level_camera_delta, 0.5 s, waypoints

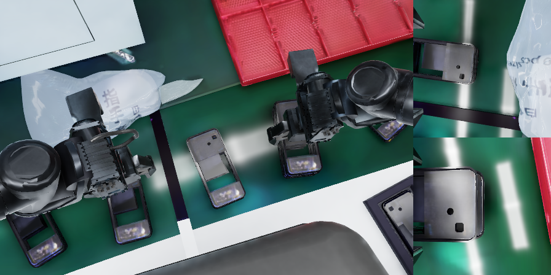R 192 874 254, 0 100 1, 99 0 13, 92. L -158 795 145, 0 100 0, 93 0 37, 92. Camera 907, 0 96 28, 100 0 0

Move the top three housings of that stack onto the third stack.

R500496498500500500492 L499500500500500500499
